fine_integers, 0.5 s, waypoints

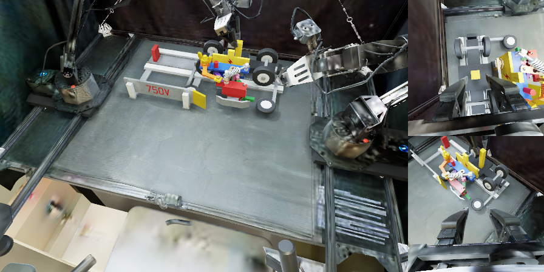R 55 -243 210, 50 49 -71, 70 -71 1, 44. L 278 -65 153, -1 -57 -82, -100 1 0, 43. Camera -563 -161 708, 57 15 -81, 25 -97 -1
5504,-24326,21012,-24628,-10184,-10228,4408,27794,-6464,15301,18613,-18868,5793,4345

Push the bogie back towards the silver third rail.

5498,-24326,21026,-24631,-10178,-10222,4420,28006,-7380,14108,18597,-18833,5856,4414
